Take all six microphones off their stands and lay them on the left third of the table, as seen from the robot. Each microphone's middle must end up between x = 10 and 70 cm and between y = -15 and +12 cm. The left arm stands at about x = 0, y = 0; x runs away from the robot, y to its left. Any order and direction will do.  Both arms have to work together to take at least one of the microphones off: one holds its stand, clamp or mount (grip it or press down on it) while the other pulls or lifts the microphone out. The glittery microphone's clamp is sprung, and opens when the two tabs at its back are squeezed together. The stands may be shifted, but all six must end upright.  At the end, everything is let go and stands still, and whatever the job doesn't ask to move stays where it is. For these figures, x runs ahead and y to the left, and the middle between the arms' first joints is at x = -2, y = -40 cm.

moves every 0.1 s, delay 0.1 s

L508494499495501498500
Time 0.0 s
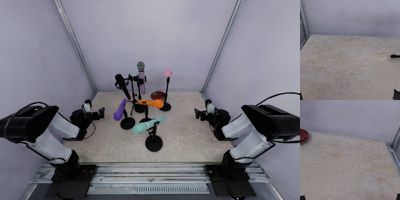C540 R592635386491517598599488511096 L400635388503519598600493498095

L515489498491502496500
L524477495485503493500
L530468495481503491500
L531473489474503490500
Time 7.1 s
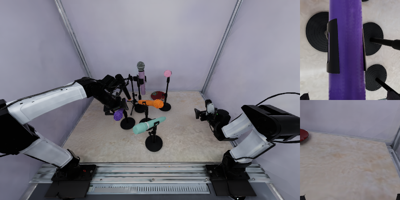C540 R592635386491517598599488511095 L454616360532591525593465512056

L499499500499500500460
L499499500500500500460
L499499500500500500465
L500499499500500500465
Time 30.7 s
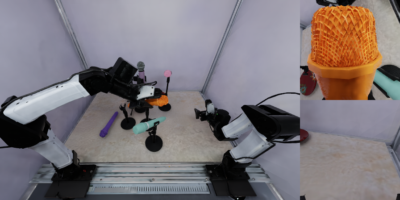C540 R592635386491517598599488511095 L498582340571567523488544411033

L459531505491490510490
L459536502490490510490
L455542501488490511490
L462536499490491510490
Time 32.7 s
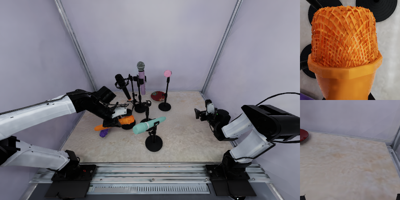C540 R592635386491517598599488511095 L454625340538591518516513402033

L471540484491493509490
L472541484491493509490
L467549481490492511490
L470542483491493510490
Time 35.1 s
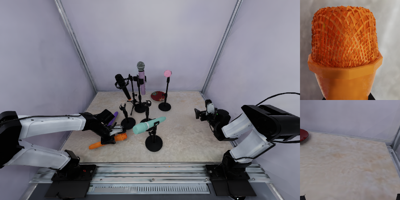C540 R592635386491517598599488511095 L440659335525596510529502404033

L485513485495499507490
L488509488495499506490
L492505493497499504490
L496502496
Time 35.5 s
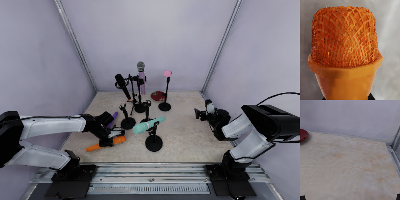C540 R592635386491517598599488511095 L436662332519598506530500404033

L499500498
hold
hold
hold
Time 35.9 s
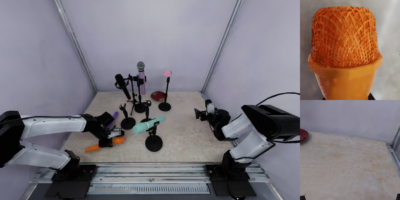C540 R592635386491517598599488511095 L436663332518598506530500405033

hold
R500500500500500500463 L501500500500500499522
R500500500500500500463 L501500500500500499522
R500500500500500500477 L501500500500500499520
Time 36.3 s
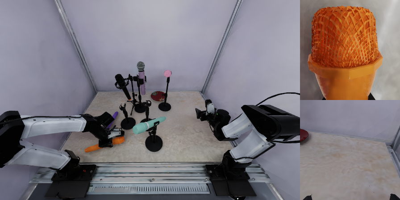C540 R592635386491517598599488511059 L436663332518598506530500405053

hold
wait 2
R488501494 L504493502503501497500
R476503489499499501500 L507486503505500494500
R464504482 L511477503507500491500
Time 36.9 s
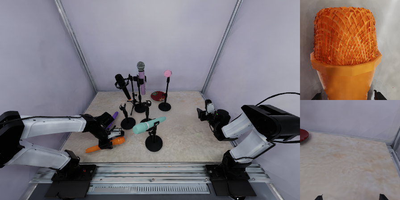C540 R589636386490518598598488513059 L436662332520598507530501405053

R461503478499498502500 L513471503508500489500
R469500480 L513473500506500489500
R473499480501502503500 L516468497499497491500
R472501479501503503500 L519463496492494492500
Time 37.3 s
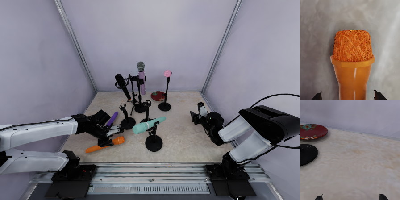C540 R575638380484519597597488519059 L439654333529594516532507405053

R472501478500502503500 L522458497489492492500
R471500477501502504500 L523454498487490491500
R474500476501503504500 L521458494485489492500
R475501476500503503500 L518462491483490493500
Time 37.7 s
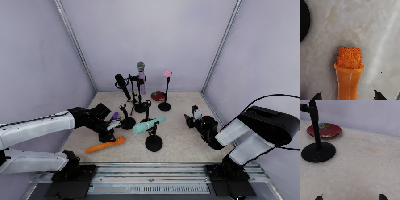C540 R563638373479519596597489523059 L444641334535593512540496409053

R476503474500503503500 L519462491483490493500
R478505473500503503500 L519461491482489493500
R479507474499503503500 L518462491483489493500
R480507472499503503500 L519462491483489493500
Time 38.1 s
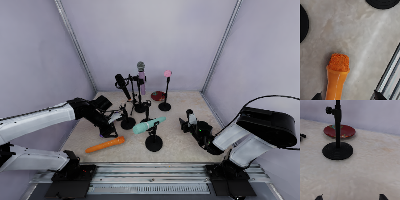C540 R552639364475519595596490527059 L450631334540592503550481415053

R480505471500502503500 L519461490482490493500
R480504472501502503500 L519462490483490493500
R480504472501502503500 L519461491483490493500
R479502472501502504500 L518460490482490493500
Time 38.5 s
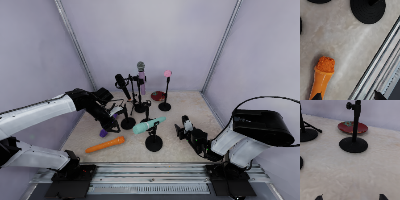C540 R543642354471520594594490531059 L454621333545589496557468425053

R478498473502502506500 L518461490482490493500
R476499472502501506500 L519461491482490493500
R477502471502502505500 L518461490481490493500
R478502472502501505500 L518462490482491494500
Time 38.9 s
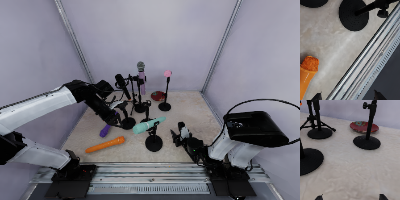C540 R534642344466517593593492535059 L459610332551585489563455437053

R477501471502501505500 L519461490482491494500
R477501470502501505500 L519461489481491494500
R478501471502501505500 L519462489482492494500
R477504470502501503500 L520463488481492494500
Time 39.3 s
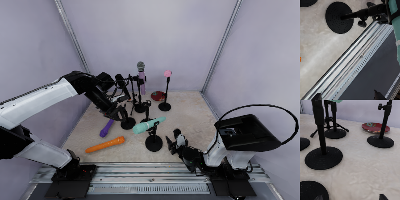C540 R525643333461514591592496540059 L464600331556581482566443450053

R479506472502501502500 L521466486481492495500
R480506474 L520470486482493495500
R486506481502502500500 L517476488485495496500
R489506487501502499500 L516482487486496497500
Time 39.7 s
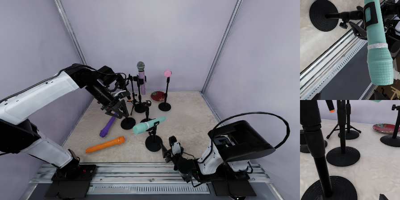C540 R517643325459511590591500542059 L469592329560576476567435465053

R490507491501502498500 L517485488488498498500
R489506491 L518488487489499498500
R489506491 L517488489491499498500
R492508492501501497500 L514489491493499497500
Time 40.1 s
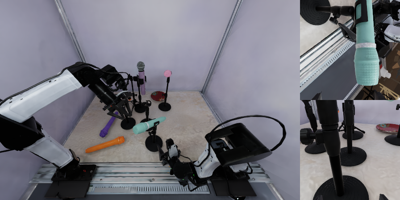C540 R513643323459510591591501541059 L473591326560574470569433473053

R494508493502501496500 L513488493494499497500
R494508494502501496500 L513488494495499496500
R493506493502501497500 L515488494495500496500
R493503493 L515489495496500496500
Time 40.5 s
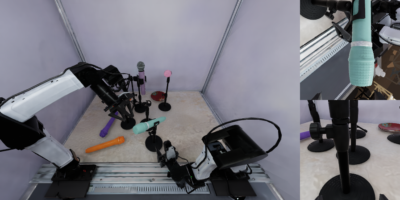C540 R510645322459510591591501541059 L475590324560573468571433478053

R495503494 L513489497497501495500
R498503496501500497500 L511489499498501495500
R500503497501500497500 L509489500499501495500
R501503497501500497500 L508489500500501495500
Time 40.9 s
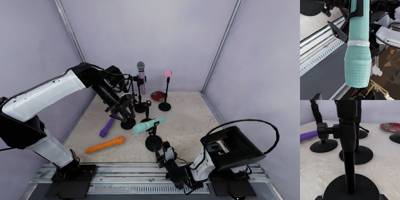C540 R509645321459509591591501541059 L476590323560572466571432481053

R501503497501500497500 L508490500500502495500
R501503497501500497500 L508490500501502495500
R501503497501501497500 L507491500501502496500
R501503498501501497500 L505494500501501497500
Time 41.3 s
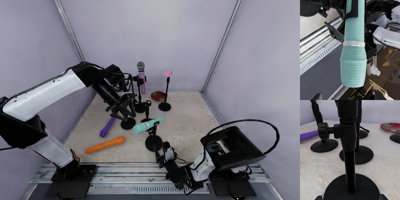C540 R509645320458510590591501542059 L477588324562571466569430480053

R501503499501501497500 L502497499
hold
hold
hold
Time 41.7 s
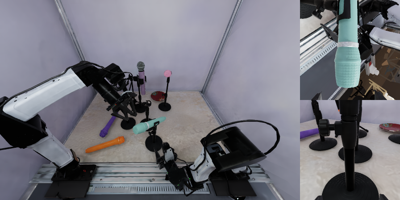C540 R509645320459510591591498541059 L478588324563570466568429480053

hold
hold
hold
R496500506 L503506497500501500538
